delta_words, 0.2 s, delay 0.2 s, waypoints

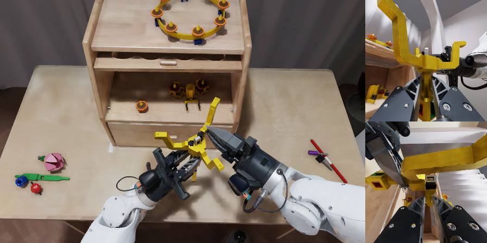R 62 575 328, -77 0 64, 0 -100 1, 14. L 37 630 297, 75 -50 44, 51 0 -86, 18. Camera 861, 0 85 52, 100 0 0

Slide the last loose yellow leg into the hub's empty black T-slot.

R down 12 near 1 tipright 1 close 14 L right 0 close 18
